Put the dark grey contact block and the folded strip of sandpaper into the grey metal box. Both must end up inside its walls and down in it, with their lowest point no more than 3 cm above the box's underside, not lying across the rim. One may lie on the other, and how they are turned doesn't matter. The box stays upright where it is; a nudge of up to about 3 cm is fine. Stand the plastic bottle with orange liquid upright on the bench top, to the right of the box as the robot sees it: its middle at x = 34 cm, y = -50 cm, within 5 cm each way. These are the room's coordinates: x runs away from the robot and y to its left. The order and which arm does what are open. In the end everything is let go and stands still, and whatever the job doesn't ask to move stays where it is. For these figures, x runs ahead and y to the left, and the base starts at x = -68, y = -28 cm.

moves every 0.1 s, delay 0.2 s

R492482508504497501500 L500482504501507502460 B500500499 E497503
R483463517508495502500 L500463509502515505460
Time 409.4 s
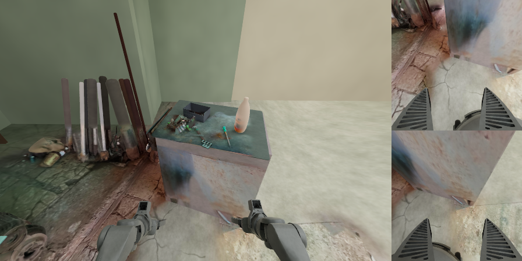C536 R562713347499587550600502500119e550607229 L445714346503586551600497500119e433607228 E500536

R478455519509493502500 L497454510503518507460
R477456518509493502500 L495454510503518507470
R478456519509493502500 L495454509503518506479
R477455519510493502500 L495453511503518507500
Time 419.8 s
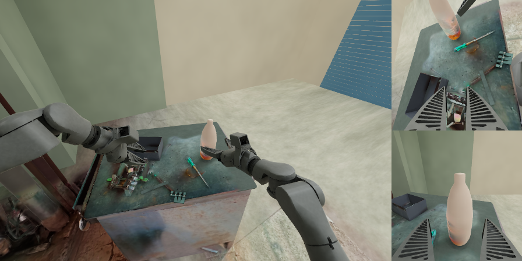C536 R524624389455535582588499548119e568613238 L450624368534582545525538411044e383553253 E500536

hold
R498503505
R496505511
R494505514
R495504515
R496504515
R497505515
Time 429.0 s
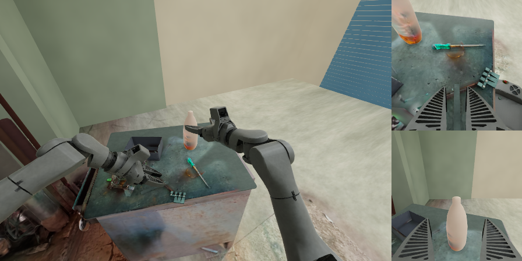C536 R506605403454534582587498549118e557609260 L467651359556578526545498411045e390570258 E500536

hold
L500502500
L500502500
L500502500
L500503500
L500503500
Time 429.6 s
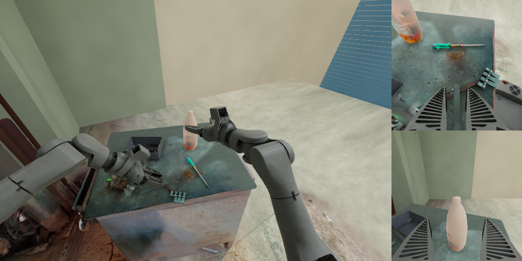C536 R506605403454534582587498549118e557609260 L467651359556578526545497411045e390570259 E500536

L500503500
L500503500
L500503499
L500504500
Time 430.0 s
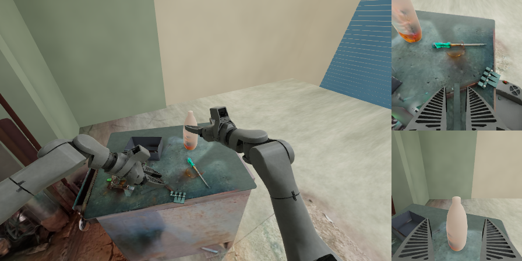C536 R506605403454534582587498549118e557609260 L467652359556578526546497411045e390571259 E500536

L500503500
L500503500
L500503500
L500503500
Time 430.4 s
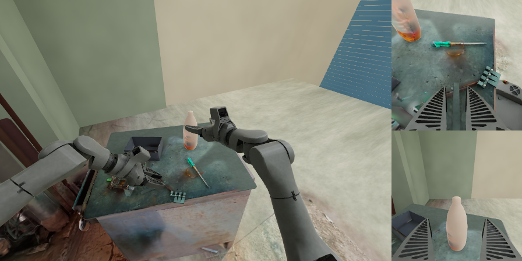C536 R506605403454534582587498549118e557609260 L467653359557578526545497411045e390571258 E500536

L500503500
L499503500
L499503500
L500503501
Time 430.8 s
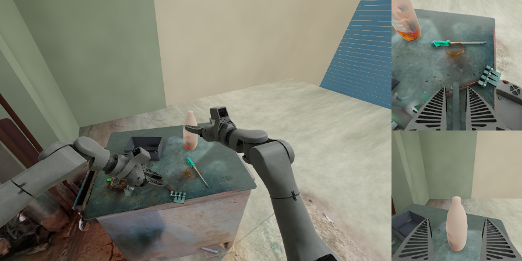C536 R506605403454534582587498549118e557609260 L467654359557578526545497411045e390571258 E500536

L500503501
L500503501
L500503501
L500503500
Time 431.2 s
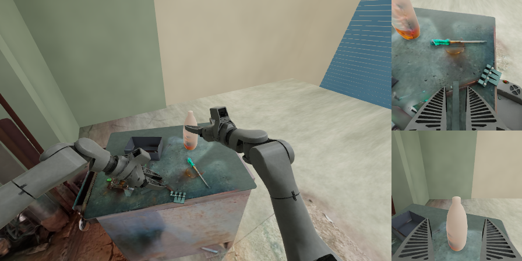C536 R506605403454534582587498549118e557609260 L467655358557578526546497411045e390572258 E500536

L500503500
L500503501
L500504501
L500503501
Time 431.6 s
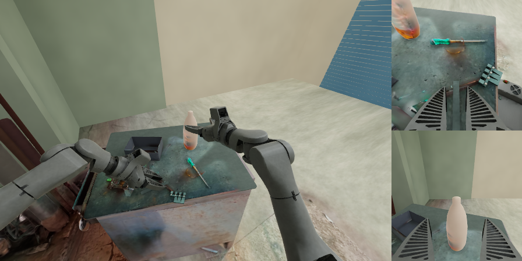C536 R506605403454534582587498549118e557609260 L467656359557578526546497411045e390572258 E500536

L500500500
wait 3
L500501500500500500495
L499501500500500500495
L500501500500500500492
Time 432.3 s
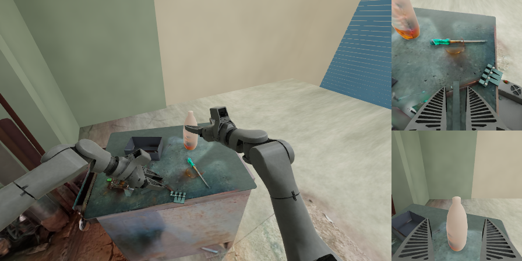C536 R506605403454534582587498549118e557609260 L467656359557578526545497411044e390572258 E500536

L500500500500500500492
L500500500500500500492
L500500500500500500492
L500500500500500500492
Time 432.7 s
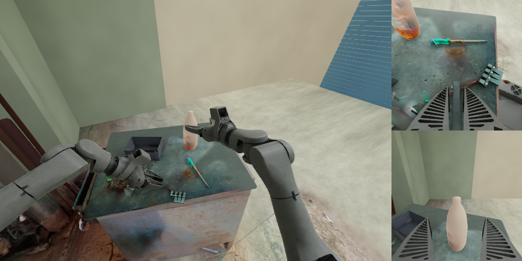C536 R506605403454534582587498549118e557609260 L467657359557578526545497411031e390572258 E500536

L500500500500500500492
L500500500500500500492
L500500500500500500492
L500500500500500500494
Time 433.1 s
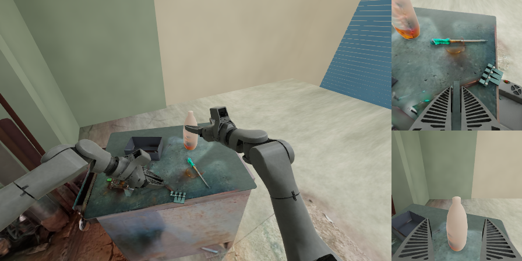C536 R506605403454534582587498549118e557609260 L467657359557578526545497411018e390572258 E500536

L500500500500500500495
L500500500500500500495
L500500500500500500495
L500481500500500500506
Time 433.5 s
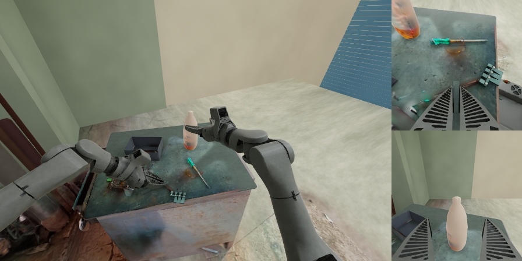C536 R506605403454534582587498549118e557609260 L467657359557578526545497411013e390572258 E500536

L500462500
L500453501
L499453501
L499453501
